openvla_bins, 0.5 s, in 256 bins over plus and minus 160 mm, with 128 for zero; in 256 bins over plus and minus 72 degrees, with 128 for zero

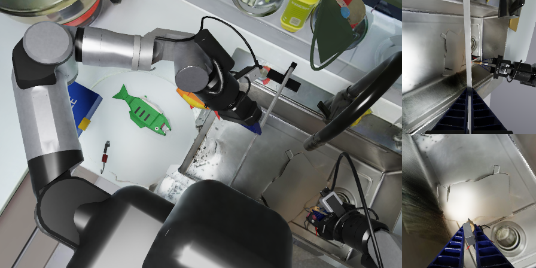R 343 224 1035, -35 -17 92, 79 -58 20, 17. L 144 -7 883, 62 47 63, 62 20 -76, 7. Camera 1203, 0 -19 -98

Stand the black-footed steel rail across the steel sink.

128 128 128 128 128 128 0 131 132 135 128 128 132 0
